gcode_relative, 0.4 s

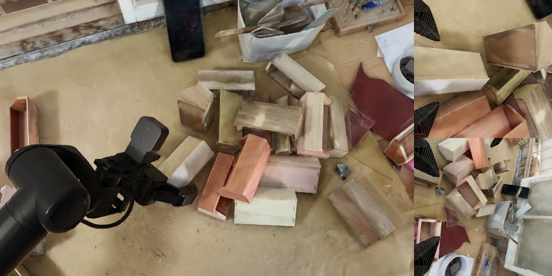R 266 -436 200, 73 34 -59, 41 -91 -1, 95. L 434 -17 13, 20 -55 -81, -85 -51 14, 95. Camera 153 17 944, 33 -11 -94, -31 -95 0

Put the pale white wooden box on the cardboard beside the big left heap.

T2 G91 G1 X0.1 Y0.4 Z0.6 A0.0 B0.1 C-0.4 S54.7
